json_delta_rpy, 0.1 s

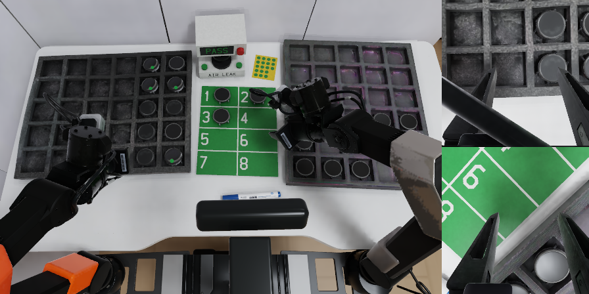R 328 -119 70, 41 36 -84, 67 -74 0, 56. L 259 272 124, 64 -1 -77, -1 -100 0, 59. Camera 9 25 790, 35 1 -94, -2 -100 -2

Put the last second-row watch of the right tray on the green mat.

{"right": {"position": {"x": -6.2, "y": -15.6, "z": -1.7}, "rotation": {"roll": 0.0, "pitch": 0.2, "yaw": -0.6}}, "left": {"grip": 0.59}}
